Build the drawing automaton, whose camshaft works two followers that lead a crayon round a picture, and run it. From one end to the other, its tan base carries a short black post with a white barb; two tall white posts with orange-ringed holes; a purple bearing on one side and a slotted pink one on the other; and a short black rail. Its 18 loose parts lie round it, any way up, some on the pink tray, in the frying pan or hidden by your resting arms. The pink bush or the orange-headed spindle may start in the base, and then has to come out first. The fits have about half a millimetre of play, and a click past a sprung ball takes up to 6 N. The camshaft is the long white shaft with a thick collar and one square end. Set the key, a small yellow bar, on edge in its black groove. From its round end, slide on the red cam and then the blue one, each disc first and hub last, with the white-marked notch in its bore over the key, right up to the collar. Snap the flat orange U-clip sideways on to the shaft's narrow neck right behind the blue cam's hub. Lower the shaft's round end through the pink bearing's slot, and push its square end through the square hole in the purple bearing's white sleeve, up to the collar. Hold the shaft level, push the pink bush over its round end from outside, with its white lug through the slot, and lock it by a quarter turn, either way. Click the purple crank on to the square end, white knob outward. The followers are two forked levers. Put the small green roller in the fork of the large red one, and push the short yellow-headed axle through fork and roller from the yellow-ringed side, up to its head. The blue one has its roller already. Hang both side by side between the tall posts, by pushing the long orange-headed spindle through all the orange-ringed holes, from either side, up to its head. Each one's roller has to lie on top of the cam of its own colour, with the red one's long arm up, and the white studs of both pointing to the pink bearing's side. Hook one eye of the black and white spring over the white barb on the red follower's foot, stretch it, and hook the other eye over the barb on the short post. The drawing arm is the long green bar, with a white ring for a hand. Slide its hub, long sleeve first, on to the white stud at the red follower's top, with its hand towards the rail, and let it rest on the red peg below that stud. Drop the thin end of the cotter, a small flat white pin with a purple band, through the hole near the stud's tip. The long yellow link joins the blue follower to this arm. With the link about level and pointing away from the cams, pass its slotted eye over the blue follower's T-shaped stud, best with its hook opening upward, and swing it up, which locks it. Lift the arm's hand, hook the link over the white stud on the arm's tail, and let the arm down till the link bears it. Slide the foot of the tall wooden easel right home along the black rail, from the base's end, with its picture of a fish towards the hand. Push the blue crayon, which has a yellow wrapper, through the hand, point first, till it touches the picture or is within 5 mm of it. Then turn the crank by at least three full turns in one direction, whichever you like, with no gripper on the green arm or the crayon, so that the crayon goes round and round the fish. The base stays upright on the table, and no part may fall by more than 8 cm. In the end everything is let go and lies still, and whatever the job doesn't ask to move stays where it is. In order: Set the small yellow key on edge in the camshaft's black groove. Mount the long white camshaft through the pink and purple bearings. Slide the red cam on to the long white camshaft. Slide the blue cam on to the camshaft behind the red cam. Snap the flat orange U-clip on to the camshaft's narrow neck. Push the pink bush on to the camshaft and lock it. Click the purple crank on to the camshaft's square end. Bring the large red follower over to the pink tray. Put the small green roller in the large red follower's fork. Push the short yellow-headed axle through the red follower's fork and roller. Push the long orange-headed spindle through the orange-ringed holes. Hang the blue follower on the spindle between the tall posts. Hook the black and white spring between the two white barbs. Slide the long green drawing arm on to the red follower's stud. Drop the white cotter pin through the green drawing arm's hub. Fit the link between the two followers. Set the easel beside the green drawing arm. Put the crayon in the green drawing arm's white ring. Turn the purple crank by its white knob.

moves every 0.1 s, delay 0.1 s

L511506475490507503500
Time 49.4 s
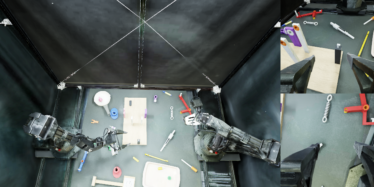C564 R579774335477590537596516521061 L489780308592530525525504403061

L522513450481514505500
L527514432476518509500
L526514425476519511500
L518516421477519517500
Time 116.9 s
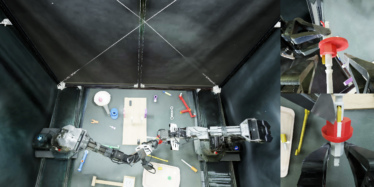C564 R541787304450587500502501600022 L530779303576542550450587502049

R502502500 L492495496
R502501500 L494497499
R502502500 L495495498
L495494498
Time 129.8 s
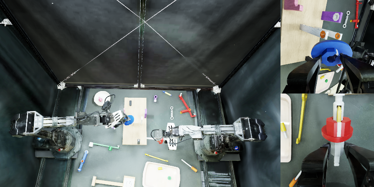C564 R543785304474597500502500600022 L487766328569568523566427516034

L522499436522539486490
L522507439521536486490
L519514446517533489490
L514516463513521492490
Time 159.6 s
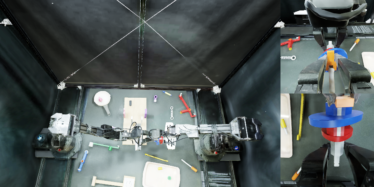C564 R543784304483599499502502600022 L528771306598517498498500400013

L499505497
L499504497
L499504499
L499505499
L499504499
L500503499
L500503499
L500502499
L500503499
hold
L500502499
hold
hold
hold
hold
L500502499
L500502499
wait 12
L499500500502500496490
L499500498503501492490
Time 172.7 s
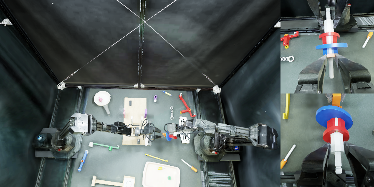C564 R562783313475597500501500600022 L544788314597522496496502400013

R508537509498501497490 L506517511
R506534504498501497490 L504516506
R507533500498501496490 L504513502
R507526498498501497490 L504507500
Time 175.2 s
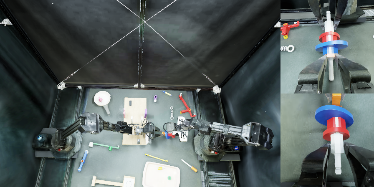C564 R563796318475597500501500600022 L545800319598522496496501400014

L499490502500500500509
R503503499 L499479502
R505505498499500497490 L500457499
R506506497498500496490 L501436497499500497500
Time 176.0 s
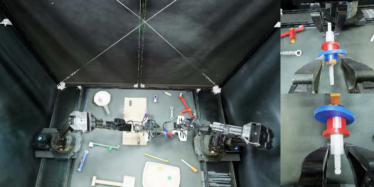C564 R561795319472596502502499600022 L542786320595531499497506400024

R506505497 L463453543525496517500
R505504497 L450463552526495521500
R504503499 L442469550526497523500
R502501499 L460475532517499515500
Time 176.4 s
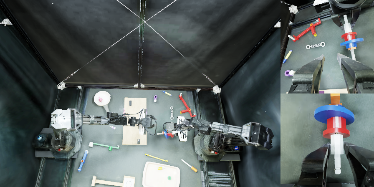C564 R562796318474597501502500600022 L529775334585551513494535407024

L456478526512499516500
R500500500500500498490 L445479525512500519500
R500500500501500496490 L434477529514502523500
R500499501501500489490 L432484529513503524500
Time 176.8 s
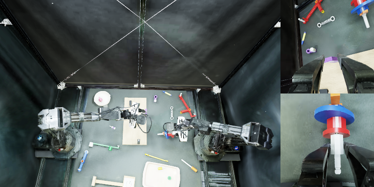C564 R563797318476597500502500600022 L512772343570568523479550416024

R498497501501500483490 L433493527512503525500
R497496502501499477490 L437505527511503526500
R498497502501499472490 L440512527511503526500
R500497502500499469490 L442522531511504527500
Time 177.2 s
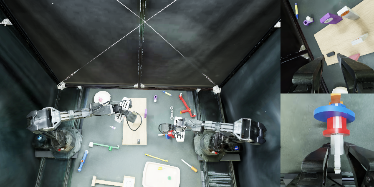C564 R563797317498600500502500600022 L489773352545584531456551426024

R500497501501500469490 L444528533510504528500
R500496502501500471490 L443531534509503530500
R501496502501500473490 L442535535508503532500
R500496501501499479490 L439533533506504533500
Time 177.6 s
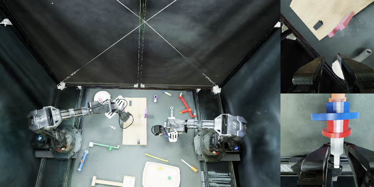C564 R564797317535594499502501600022 L469784363515591540435539435024

R500496501501500485490 L436529532506505534500
R499497502501500492490 L432524530504505535500
R499497501501500497490 L431520529503506536500
R498496501 L454511519502503523500
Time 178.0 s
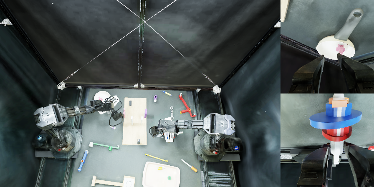C564 R564797317550587499502501600022 L447794373480587545419511443024

R499496501 L478504509501501510500
R498496501 L494500503
R498496501 L498500501
R498497502
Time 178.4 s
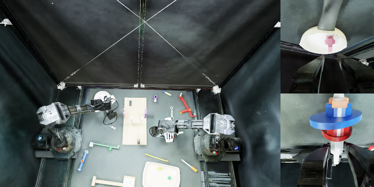C564 R564797317551586499502500600022 L438796376469583547417500445024

R498498501
R499498501
R499498501
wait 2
R497485501
R493472502499500501490
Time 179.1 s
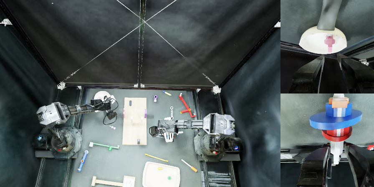C564 R564796318551586499502500600022 L438796377469583547417500445024

R480463506499501503490
R469462509499501505490
R456460515498501508490
R448460519498501509490
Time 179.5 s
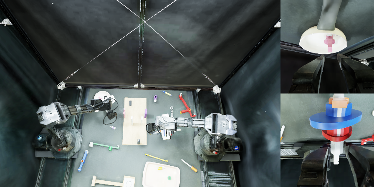C564 R555784320547588499502499600022 L438796377469583547417500445024

R446459522498501509490
R447458524498501510490
R448462527498500511490
R449467529498500512490
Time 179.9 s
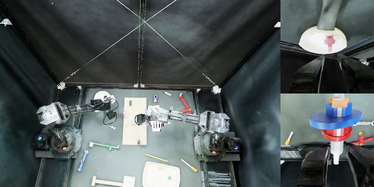C564 R536769327536593498503501600022 L438796377469583547417500445024

R449478533499500514490
R448486535499500515490
R447499539500499516490
R447508541500499516490
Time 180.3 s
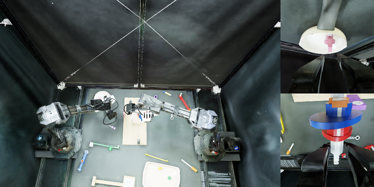C564 R518762338521598497502502600022 L438796377469583547417500445024

R453520538501499515490
R460529534501500513490
R471533523501500511490
R480536516501499508490
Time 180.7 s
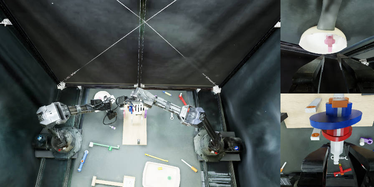C564 R504770350506600499502501600022 L438796377469583547417500445024

R490531508500499505490
R496530501
R499521500
R500515499
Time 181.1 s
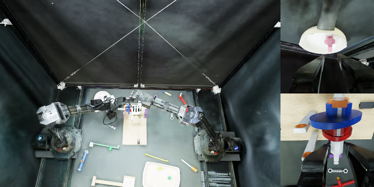C564 R500780352501600500501500600022 L438796377469583547417500445024

R500508499
R500503500
hold
hold
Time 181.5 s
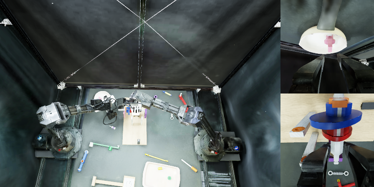C564 R500783352501600499501501600022 L438796377469583547417500445024

hold
R501506501
R501511501500500500490
R500512501
R500513502
R501515501
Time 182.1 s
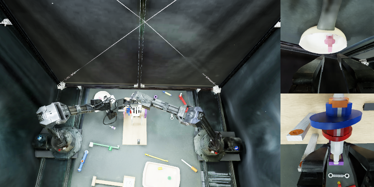C564 R500786352500600499501501600022 L438796377469583547417500445024

R501515502
R501513502
R500510502
R500508501
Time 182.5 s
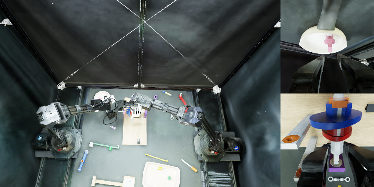C564 R500790352500600499501501600022 L438796377469583547417500445024

R501506501
R501504500
R502502501
hold
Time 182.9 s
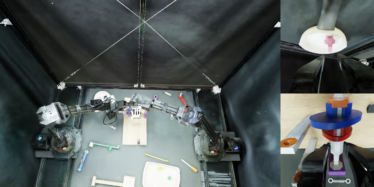C564 R500792352500600499501501600022 L438796377469583547417500445024

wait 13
R500498500
R501496502
R501496502
R501497502
R500497501
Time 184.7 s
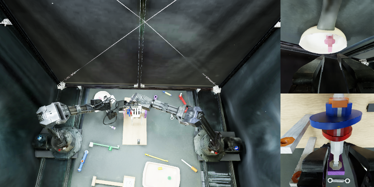C564 R501792352501600499501501600022 L438796377469583547417500445024

R499496501
R499496500
R500497501
R499497501
R499497500
R499497500
R499497500
R499497500
R499497501
R499498500
R499498500
R500498501
R500498501
R499498501
R499498500
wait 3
R499499498
R499501497
R500501496
R500502497
R500502498
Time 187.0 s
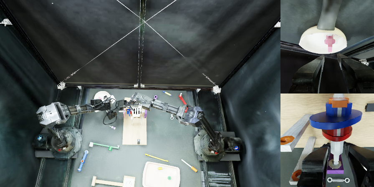C564 R501791353500600499501501600022 L438796377469583547417500445024

R500502498
R500502497
R500502497
R500502497
R500502497
R500503498
R501502499
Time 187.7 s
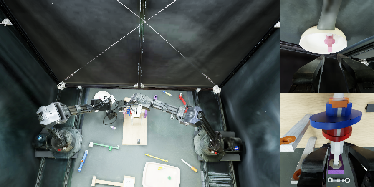C564 R500791352500600499501501600022 L438796377469583547417500445024

R501502499
hold
hold
R501502500
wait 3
R500500501
R502501502
R502501502
hold
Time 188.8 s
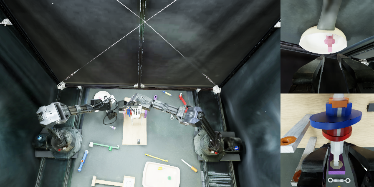C564 R501792352501600499501501600022 L438796377469583547417500445024

R503499501
R504499502
R505497502
R507498502
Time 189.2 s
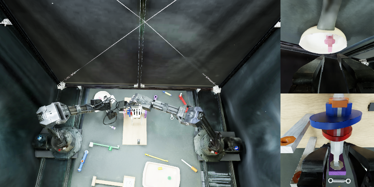C564 R501792352500600499501501600022 L438796377469583547417500445024

R506498501
R506498502
R506499502
R505500502
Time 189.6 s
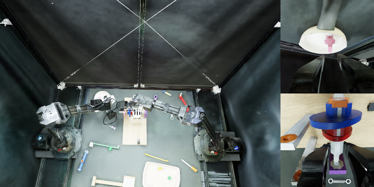C564 R501792352499600500501500600022 L438796377469583547417500445024

R506500503
R505500502
R505499502
R502501500
hold
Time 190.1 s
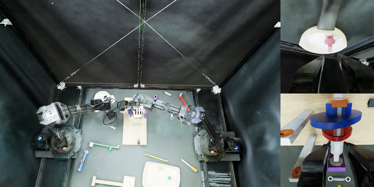C564 R503792352501600499501501600022 L438796377469583547417500445024

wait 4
R504500500
R509500500
R512501500
R512500499
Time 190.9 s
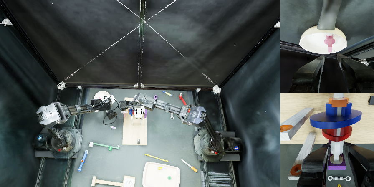C564 R505792352501600499501501600022 L438796377469583547417500445024

R510500501
R508500501
R506500500
R507500500
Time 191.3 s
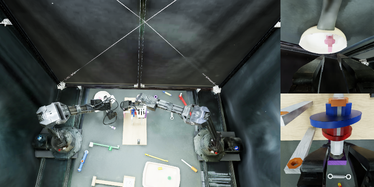C564 R508792352501600499501501600022 L438796377469583547417500445024

R505501500
R502501500
hold
hold
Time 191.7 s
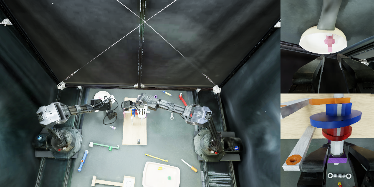C564 R509792352500600499501501600022 L438796377469583547417500445024

hold
hold
hold
hold
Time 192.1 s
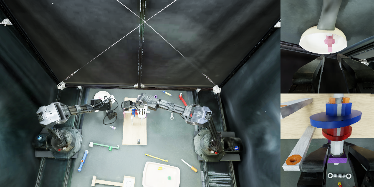C564 R509792352500600499501501600022 L438796377469583547417500445024

hold
hold
L496510506
L491522512501500501500
L487527515
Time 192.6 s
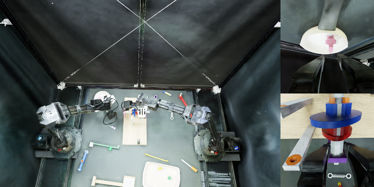C564 R509792352500600499501501600022 L438797378470583547416501445024

L486527514
L490521509
L491516506
L494511503
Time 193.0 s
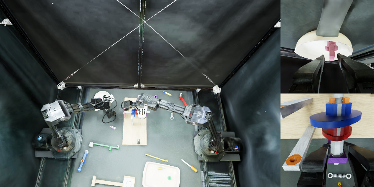C564 R509792352500600499501501600022 L435804382470582548416501445024

L495507501
L495506500
L494506500
L495506500
L496505500
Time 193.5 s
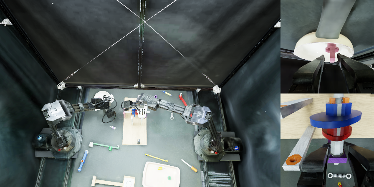C564 R509792352500600499501501600022 L435805383470582548416501445024

L496504499
L497502499
hold
hold
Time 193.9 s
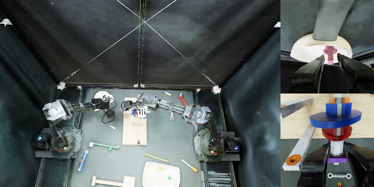C564 R509792352500600499501501600022 L434806382468582547417500445024

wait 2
L500499500500500500476
L500498500500500500476
L499487500500500500489
L500475500500500500491
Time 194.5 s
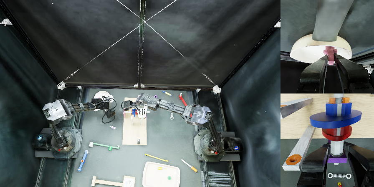C564 R509792352500600499501501600022 L434806382468582547417499445010

L503465501501500499491
L505461502501500498491
L506472502
L506482502
